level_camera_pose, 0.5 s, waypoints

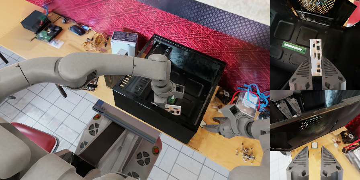R 367 892 348, -27 87 42, 83 -1 55, 58. L 153 917 445, 17 98 0, -19 3 -98, 46. Camera 957, 0 86 51, 100 0 0
R592723337473587542583499555058 L538729361517598500481503402046

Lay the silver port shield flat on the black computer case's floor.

R592723337473587542583499555059 L538732360517598497482500402041
